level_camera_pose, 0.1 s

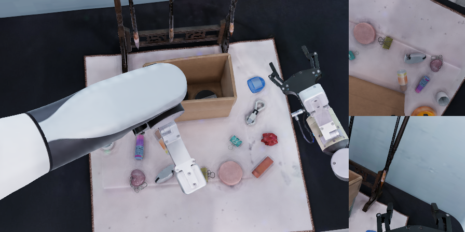R 254 853 445, -35 3 94, 86 -38 33, 69. L -42 849 299, -5 98 17, -88 4 -47, 52. Camera 999, 0 94 35, 100 0 0
R564713361465503594586462533069 L490712325495598517412504453052

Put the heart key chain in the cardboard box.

L487715321494598516413503451052
